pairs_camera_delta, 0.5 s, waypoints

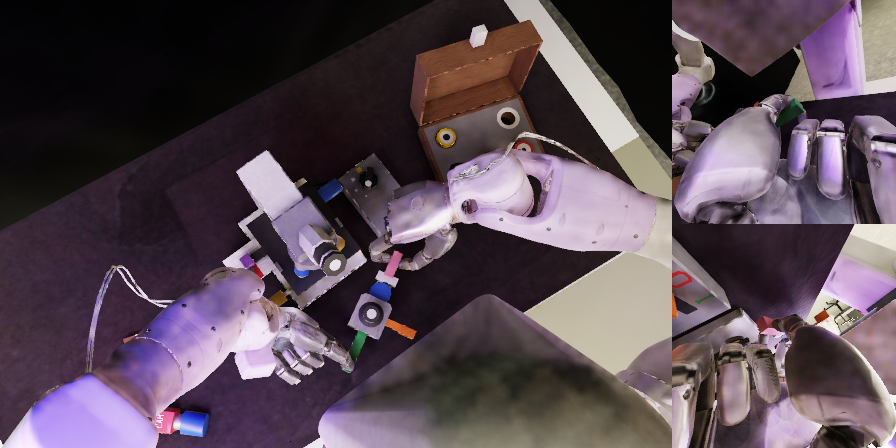R 96 64 876, -18 61 78, 91 40 -10, 13, tips -52 -84 193, -47 -102 193, -28 -76 100, -9 -79 93, 10 -87 83. L 19 224 839, 79 61 -7, -13 27 95, 20, tips -47 82 195, -47 111 195, -23 75 103, -3 77 97, 16 85 87. Camera 952, 0 -20 -98

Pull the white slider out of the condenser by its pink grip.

R: position x=+4 y=-9 z=+1 rotation rx=+0.1 ry=-0.3 rz=+0.1 grip=-13 thumb thumb_x=+0 thumb_y=+0 thumb_z=+0 index index_x=+0 index_y=+0 index_z=+0 | L: position x=+0 y=+0 z=+0 grip=-15 thumb thumb_x=+0 thumb_y=+0 thumb_z=+0 index index_x=+0 index_y=+0 index_z=+0
